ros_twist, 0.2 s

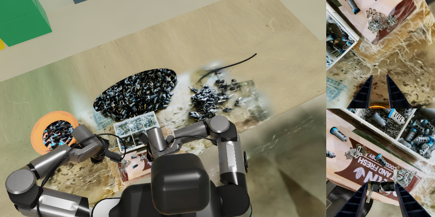R 274 39 51, 8 8 -99, 72 -70 0, 50. L 286 309 104, 0 -1 -100, -91 42 0, 24. Camera 13 6 1215, 41 -2 -91, -10 -99 -2

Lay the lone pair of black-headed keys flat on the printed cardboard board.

right_twist: {linear: {x: -0.076, y: 0.066, z: -0.096}, angular: {x: -0.01, y: 0.01, z: -0.06}}
right_gripper: {position: 0.009}
left_twist: {linear: {x: 0.000, y: 0.000, z: 0.000}, angular: {x: 0.00, y: 0.00, z: 0.00}}
left_gripper: {position: 0.025}
